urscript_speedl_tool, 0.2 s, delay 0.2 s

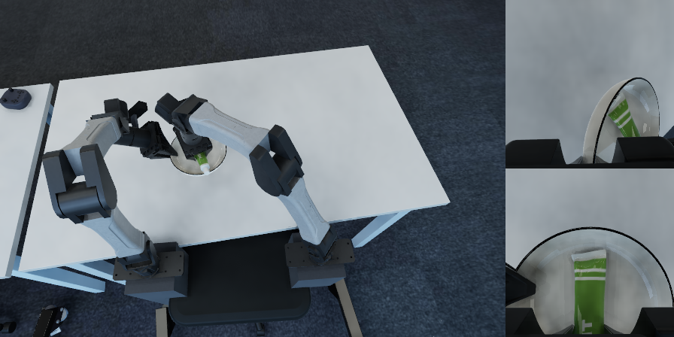R -169 779 467, -13 94 30, 90 -1 44, 30. L -258 790 480, 59 73 33, 76 -65 7, 12. Camera 916, 0 88 48, 100 0 0

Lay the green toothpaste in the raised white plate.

speedl(in_tool([0.000, 0.000, 0.000, 0.00, 0.00, 0.00]), a=5) # right
rq_move(70) # right
speedl(in_tool([-0.001, -0.005, 0.004, 0.01, -0.01, -0.01]), a=5) # left
rq_move(255) # left
